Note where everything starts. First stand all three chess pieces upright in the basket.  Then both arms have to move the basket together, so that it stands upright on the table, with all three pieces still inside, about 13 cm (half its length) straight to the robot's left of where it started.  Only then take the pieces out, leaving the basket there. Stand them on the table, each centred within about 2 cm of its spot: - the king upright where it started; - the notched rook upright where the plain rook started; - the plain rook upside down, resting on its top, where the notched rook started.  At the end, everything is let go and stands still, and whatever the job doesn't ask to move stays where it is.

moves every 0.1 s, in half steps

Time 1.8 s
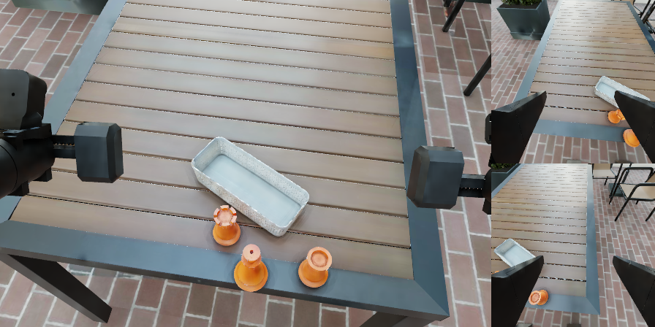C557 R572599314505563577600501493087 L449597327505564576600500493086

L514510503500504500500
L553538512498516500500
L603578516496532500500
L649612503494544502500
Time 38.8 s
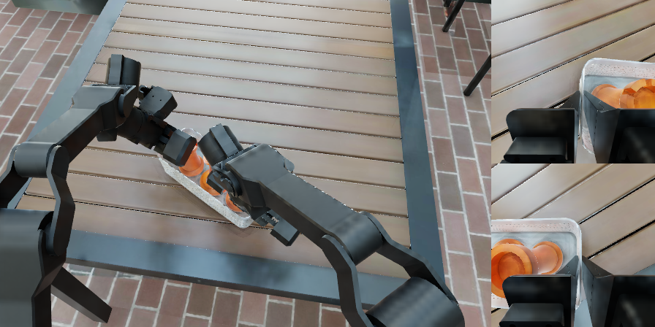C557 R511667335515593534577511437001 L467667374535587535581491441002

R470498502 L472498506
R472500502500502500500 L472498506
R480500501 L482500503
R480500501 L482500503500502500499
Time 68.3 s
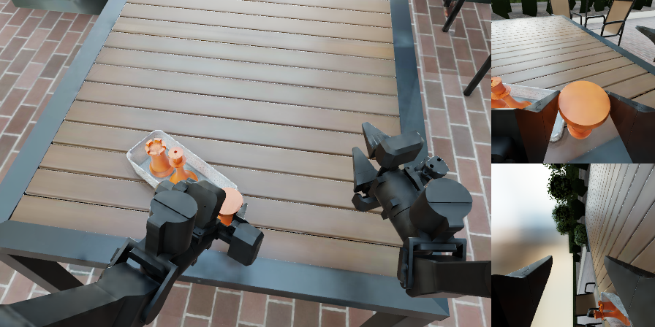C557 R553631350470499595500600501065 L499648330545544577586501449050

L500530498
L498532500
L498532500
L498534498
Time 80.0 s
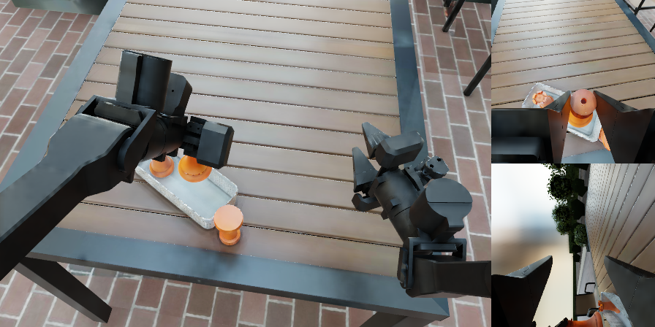C557 R553631350470499595500600501065 L485626348524571566593501464024

L629528346500544502490
L612534335500546500490
L585536343500544500490
L557532371500534500490
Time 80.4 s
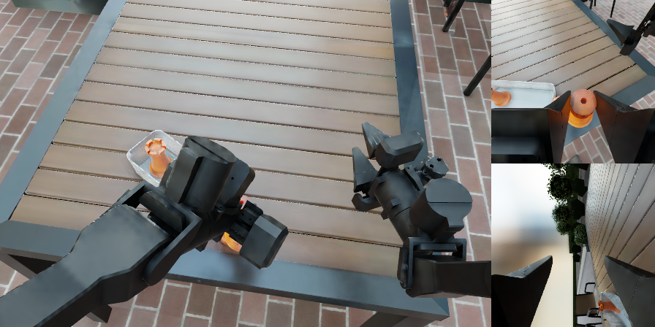C557 R553631350470499595500600501065 L506632316543571556578502438024

L532520417502522500490
L512510467500508500490
L500502494
hold
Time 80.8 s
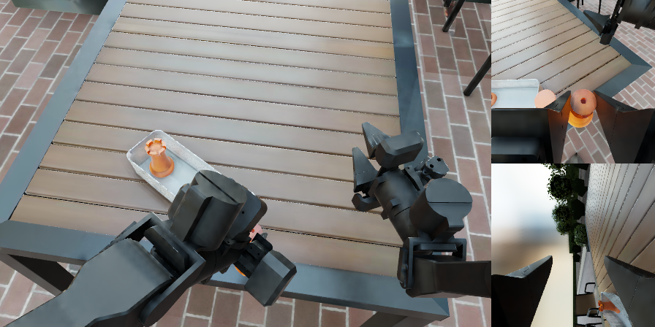C557 R553631350470499595500600501065 L509634309547571553574502433024

hold
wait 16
L500510500
L500524500
L500532500
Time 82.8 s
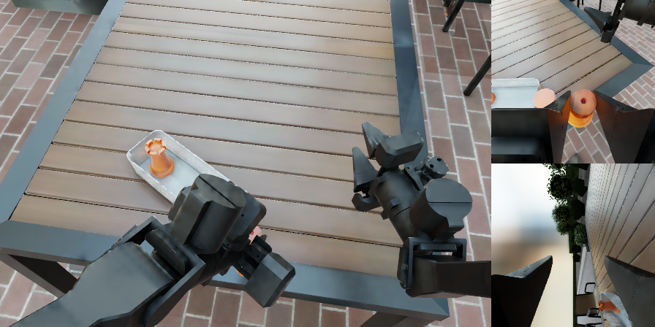C557 R553631350470499595500600501065 L509636309547571553574502433024

L500532500
L500532500
L500532498
L500532498
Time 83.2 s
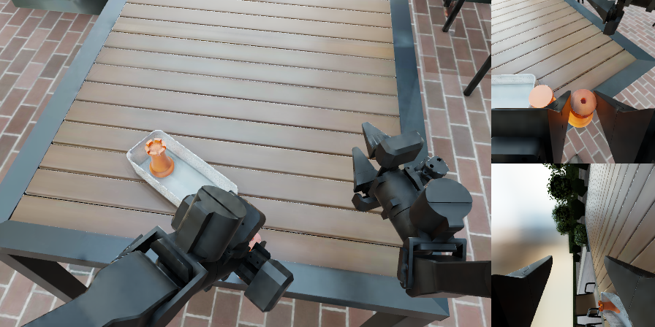C557 R553631350470499595500600501065 L509642309547571553574502433024

L500522500
L502522500
L500526500
L500532498
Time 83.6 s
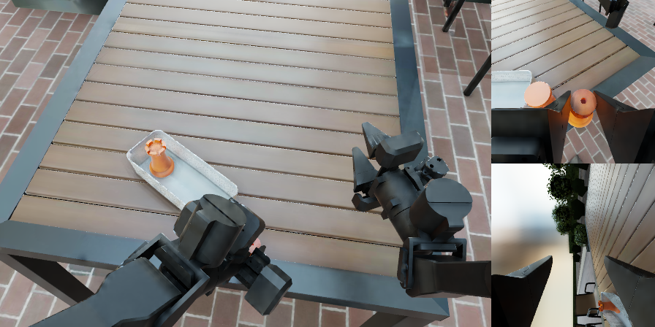C557 R553631350470499595500600501065 L509647309547571553574502433024

L500532498
L500532500
L500528500
L500520498
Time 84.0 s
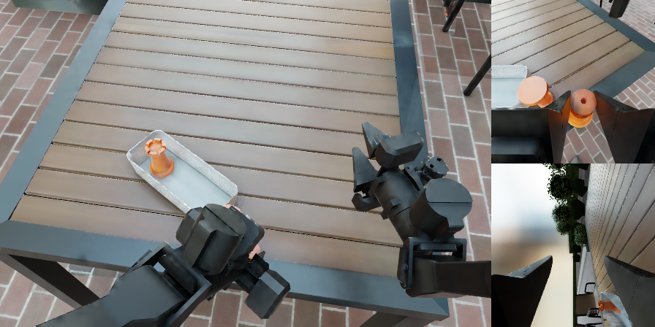C557 R553631350470499595500600501065 L509653309547571553574502433024

L500514498
L500512500
L500512500
L500508498500500502523
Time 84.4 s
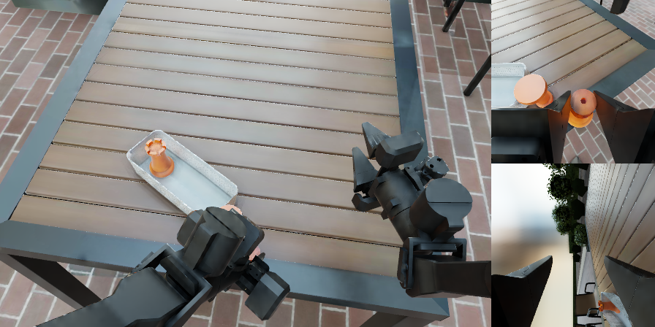C557 R553631350470499595500600501065 L509655309546571553574502433026

L500504498500500500523
L498504498500500500517
hold
hold
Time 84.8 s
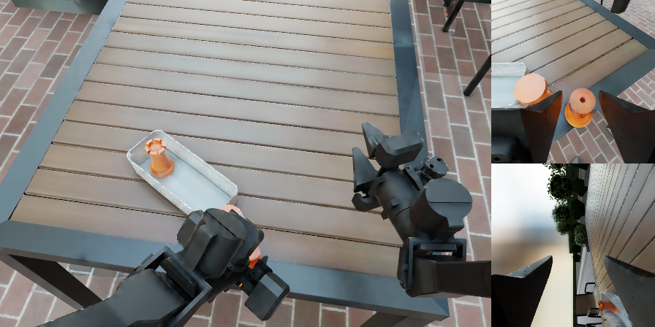C557 R553631350470499595500600501065 L509655309546571554574502433046

hold
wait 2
L500492498
L498486496
L494478494500500500516
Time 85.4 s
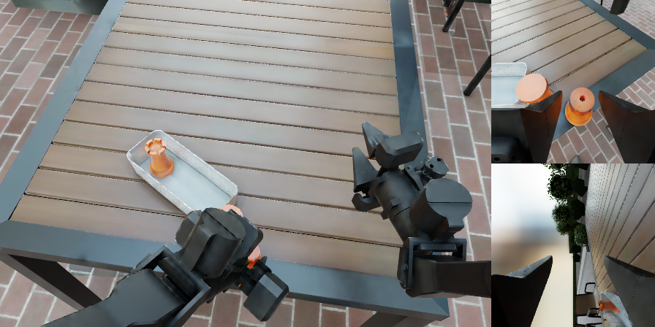C557 R553631350470499595500600501065 L508653309546571553574502433050

L493474492500500500516
L493470492500500500507
L493472492
L496478494
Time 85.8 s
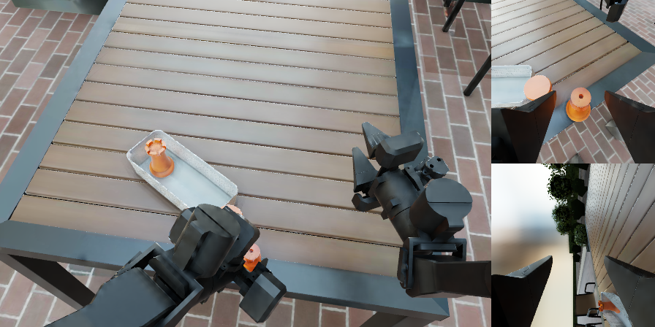C557 R553631350470499595500600501065 L507648307546571553574502433061

L496482494
L496480496
L498486498
L498494498
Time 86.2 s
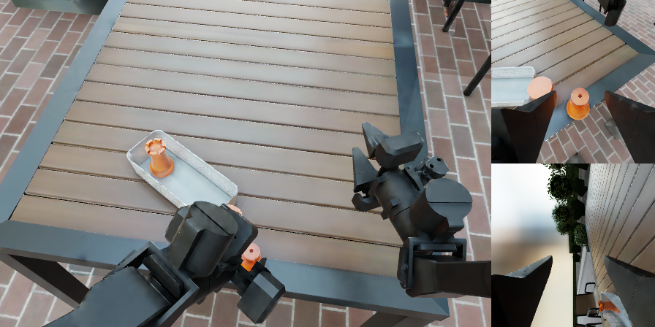C557 R553631350470499595500600501065 L506645306546571553574502433061

hold
hold
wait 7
L497500516500496500500
L482500557498484502500
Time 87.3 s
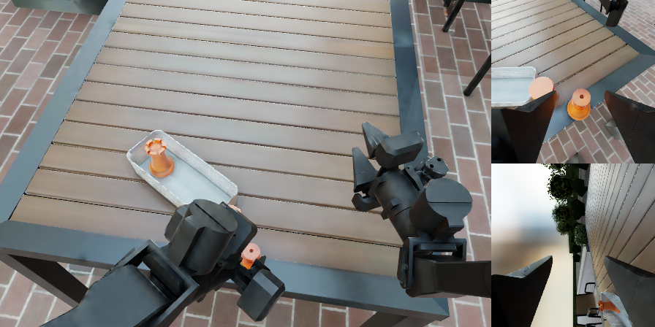C557 R553631350470499595500600501065 L505645309545571554576502435061

L458500611496466502500
L431504654494452500500
L397516680494444500500
L367530684492440503500
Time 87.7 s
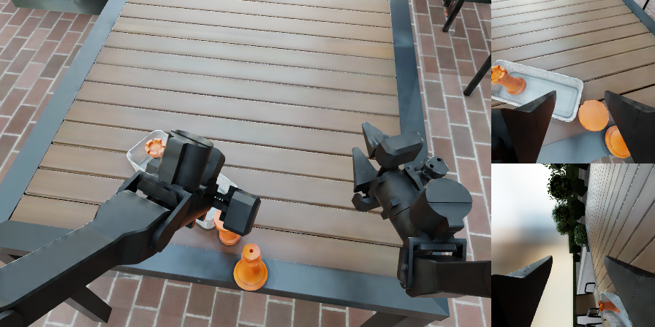C557 R553631350470499595500600501065 L489648340524574563593501463061

L348538670494442502500
L344544640494448500500
L363542602494458500500
L412526561498474500500
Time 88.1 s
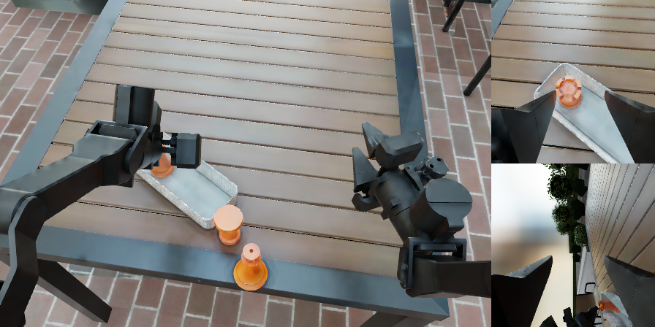C557 R553631350470499595500600501065 L461656365502577564600501496061

L464512523500490500500
L496504504
hold
hold
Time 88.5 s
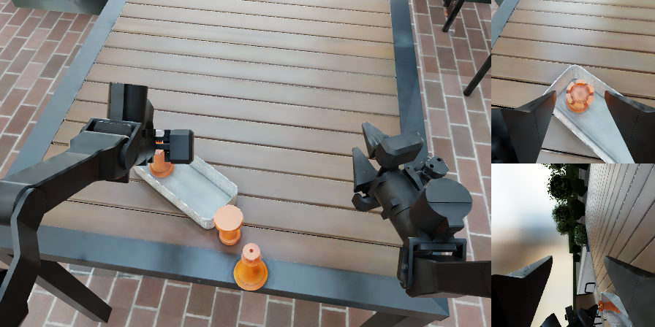C557 R553631350470499595500600501065 L458657367500577564600501498061

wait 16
L498510506
L501520510
L501526512
L501528512
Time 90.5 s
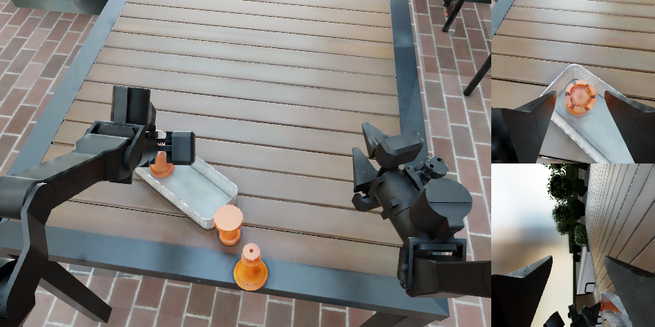C557 R553631350470499595500600501065 L458661368500577564600501498061

L501526512
L501522512
L503516510
L498510504500500500465
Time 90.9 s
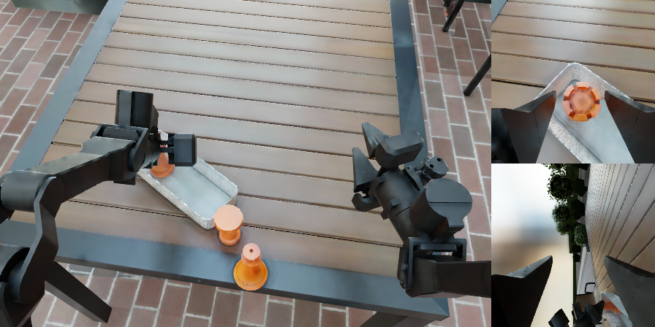C557 R553631350470499595500600501065 L458665371500577564600501498054

L500502502500500500465
L500502500498500500479
L500500500500500500489
L500500498500500500489
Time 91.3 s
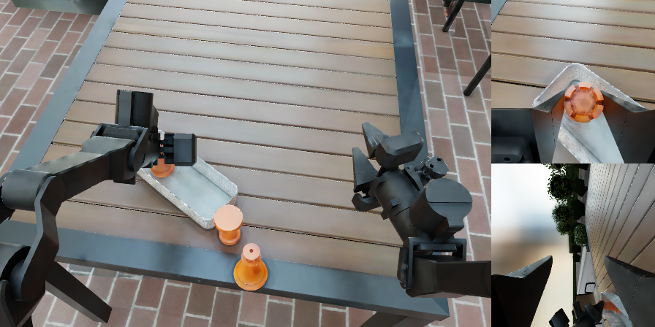C557 R553631350470499595500600501065 L458665371500577564600501498038

L500500498500500500489
L500488500
L500478498
L500468500
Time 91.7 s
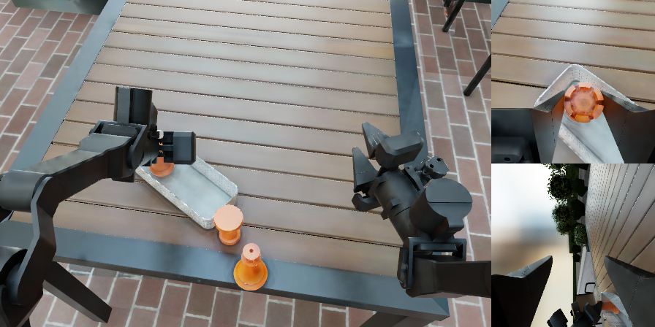C557 R553631350470499595500600501065 L458662370500577564600501498038

L500466500
L502468500
L500468500
L500468500
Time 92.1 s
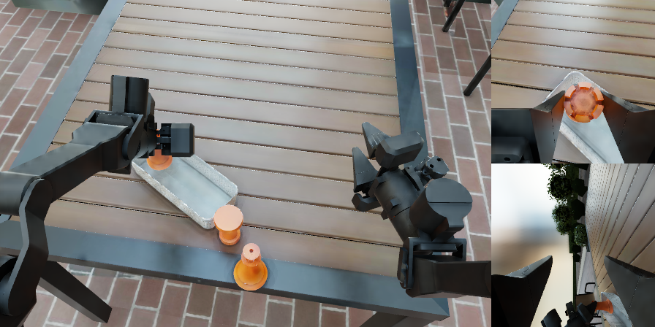C557 R553631350470499595500600501065 L458656370500577564600501498038

L500478500
L500478500
L500474500
L500468500
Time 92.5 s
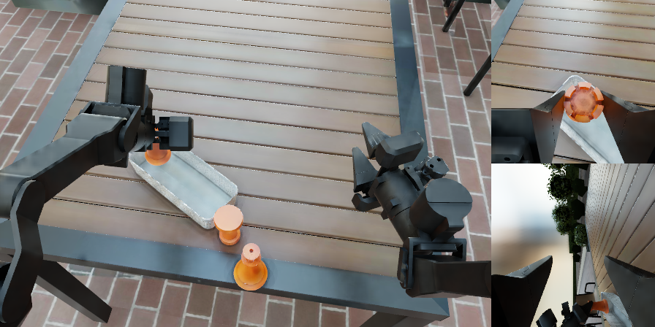C557 R553631350470499595500600501065 L458652370500577564600501498038

L500468500
L500470500
L500472500
L500482500
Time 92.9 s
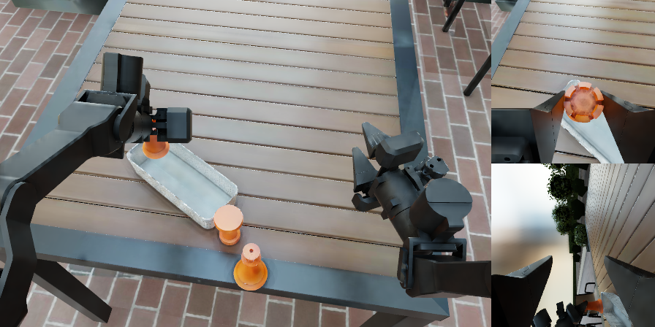C557 R553631350470499595500600501065 L458646370500577564600501498038

L500492500
hold
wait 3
L516500497500504500490
L563502483500520500490
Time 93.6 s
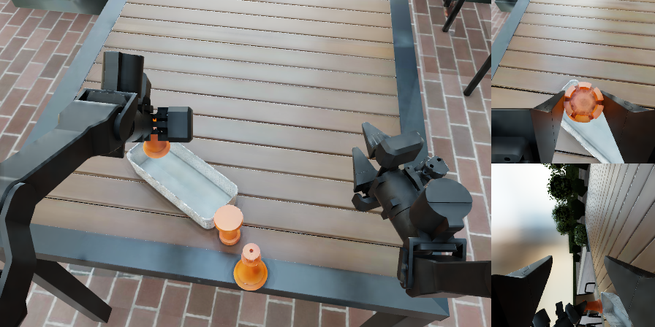C557 R553631350470499595500600501065 L461646370502577564600501496038

L621506461498538500490
L672510433498554500490
L701510403500566502490
L711512374500574502490
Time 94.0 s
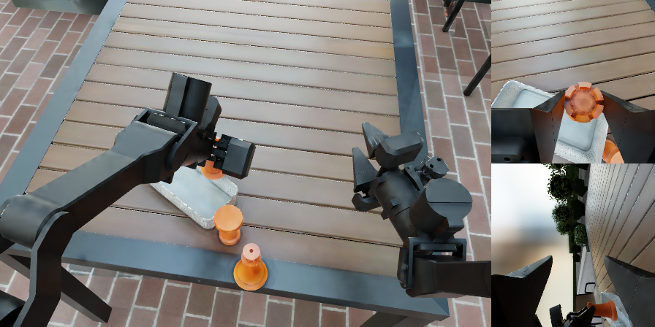C557 R553631350470499595500600501065 L496647355526577558591501458038

L705512348500578500490
L684510332502578500490
L652510330502572500490
L617510345502562500490
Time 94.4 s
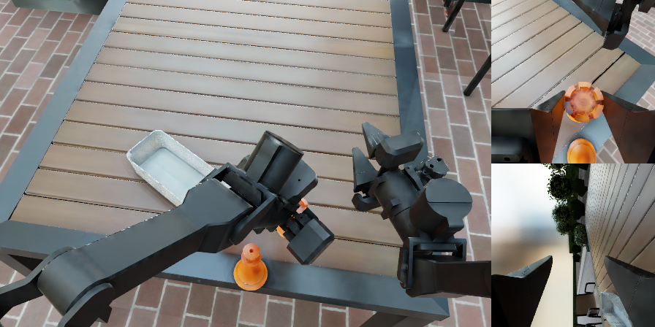C557 R553631350470499595500600501065 L531649322552577538558501418038

L579506378502546500490
L546504422502528500490
L518502469500512500490
L502500494
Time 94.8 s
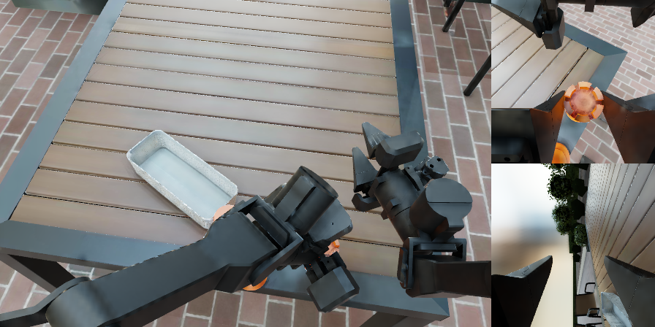C557 R553631350470499595500600501065 L539650308558577529543502410038

hold
hold
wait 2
L502512502
L500524500
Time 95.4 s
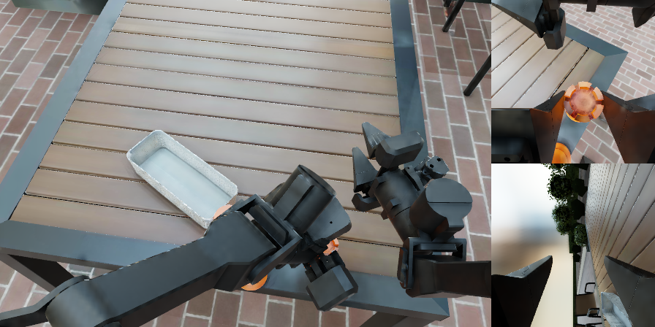C557 R553631350470499595500600501065 L539650309558576529543502410038

L500532500
L500534500
L500534500
L498534498
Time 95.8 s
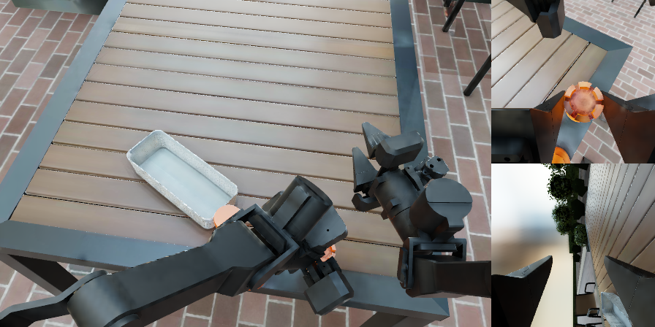C557 R553631350470499595500600501065 L539657309558576529543502410038

L498532498
L500524500
L500524500
L500528500
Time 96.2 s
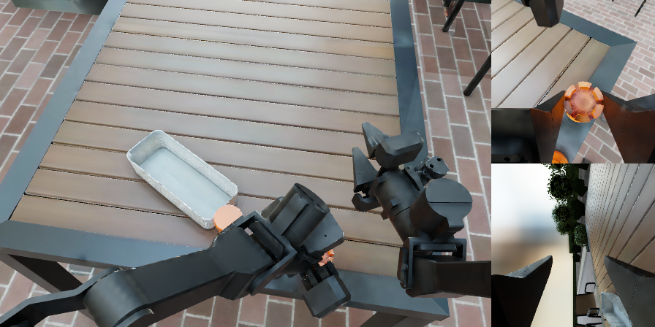C557 R553631350470499595500600501065 L539661309558576529543502410038

L500526500
L500518498
L500512498
L498514500
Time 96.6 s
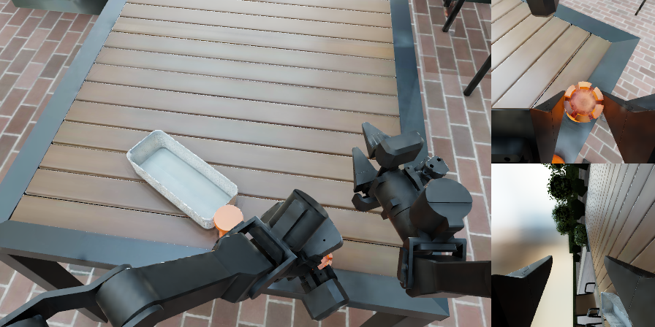C557 R553631350470499595500600501065 L539665308558576529543502410038

L498514500
L498510500500500500521
L498504498500500500521
L498502498500500500516
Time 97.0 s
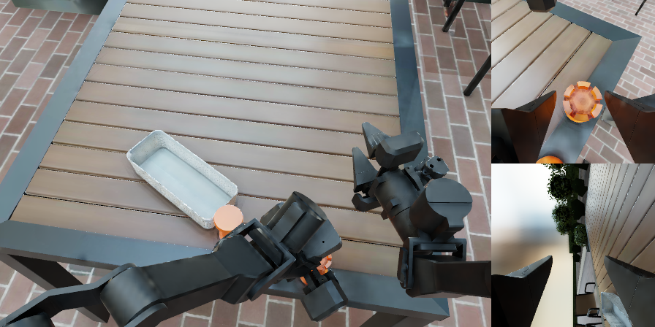C557 R553631350470499595500600501065 L539666308558576529543502410060

hold
hold
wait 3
L496492496
L492480495
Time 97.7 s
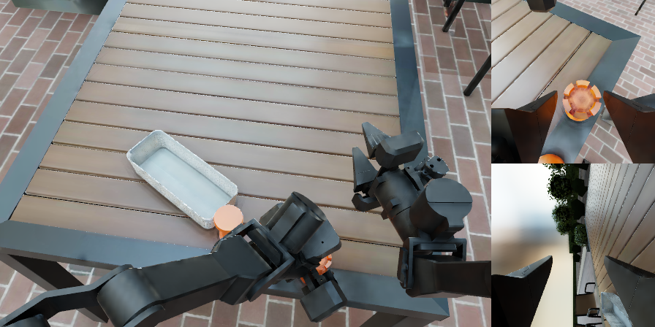C557 R553631350470499595500600501065 L538665308558576529543502410058

L490472495
L490472495
L490474495
L490472495
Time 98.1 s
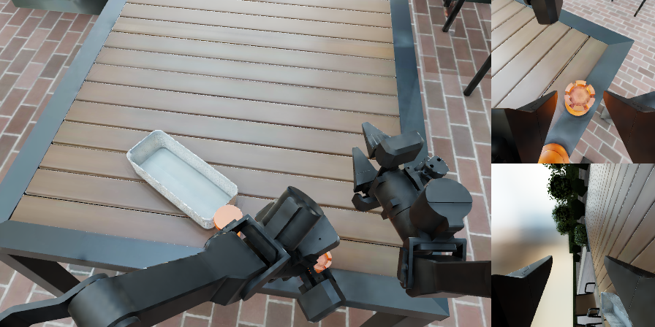C557 R553631350470499595500600501065 L536659307558576529543502410058

L490472495
L492480497
L492478497
L492476495
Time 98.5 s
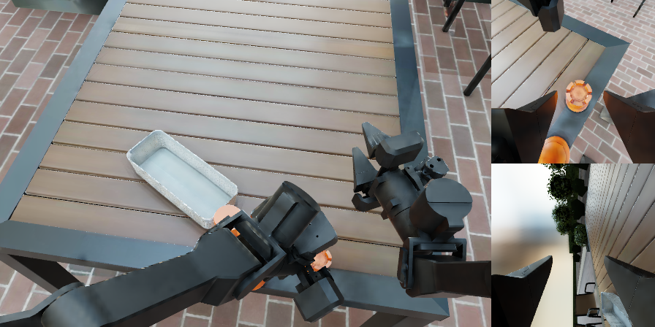C557 R553631350470499595500600501065 L535654306558576529543502410058

L489472493
L491472493
L491470493
L492470495
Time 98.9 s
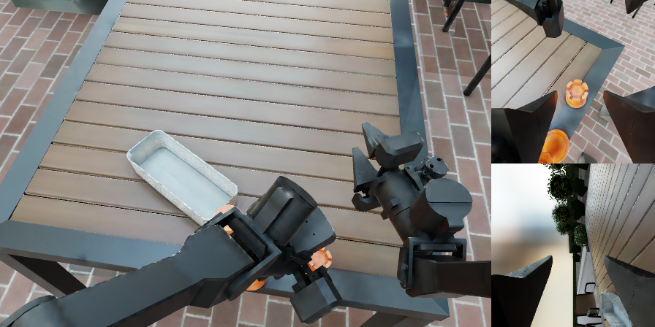C557 R553631350470499595500600501065 L533649304558576529543502410058

L489470493
L492476497
L496486498
L500494500
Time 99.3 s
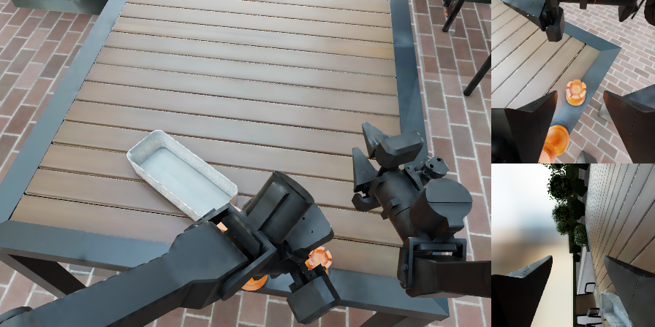C557 R553631350470499595500600501065 L531645304558576529543502410058

hold
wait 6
L470484526500488500500
L401448575498460500500
L341420604498438502500
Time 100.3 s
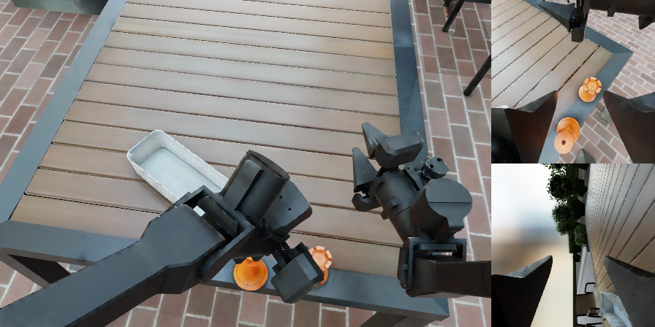C557 R553631350470499595500600501065 L519639313553576538557501418058

L355430579498448502500
L428468531500474500500
L486494503
hold
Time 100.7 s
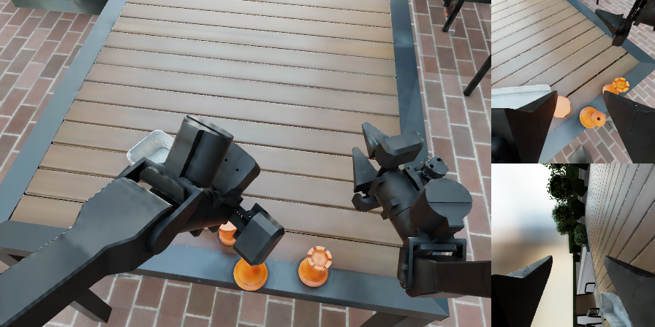C557 R553631350470499595500600501065 L506632320545576546570502429058

hold
hold
hold
hold
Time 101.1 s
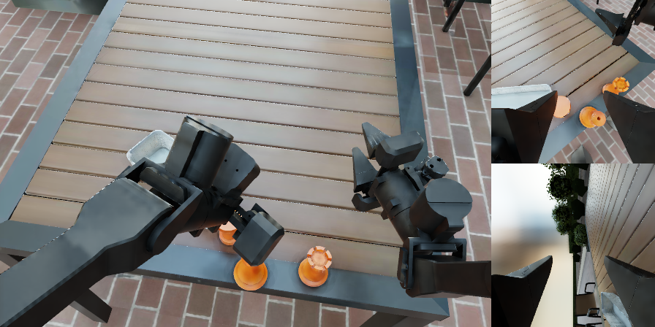C557 R553631350470499595500600501065 L506632320545576546570502429058

hold
hold
hold
hold
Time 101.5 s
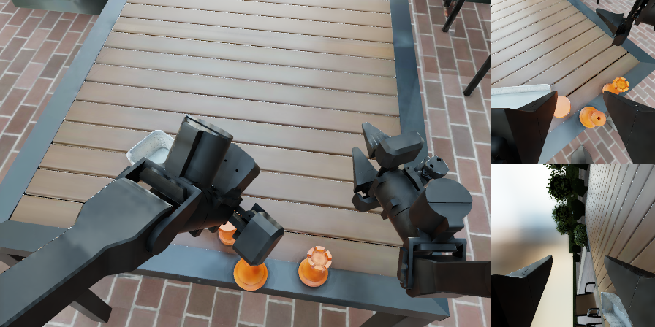C557 R553631350470499595500600501065 L506632320545576546570502429058

hold
hold
hold
hold
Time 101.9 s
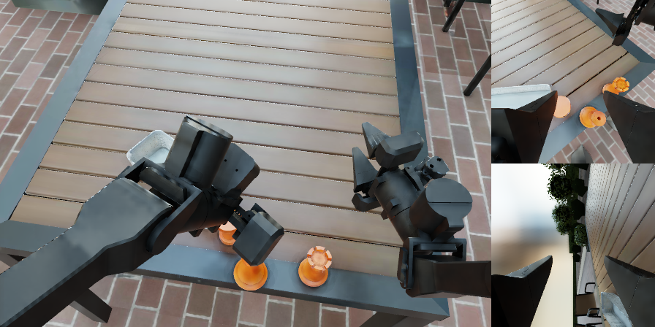C557 R553631350470499595500600501065 L506632320545576546570502429058

done
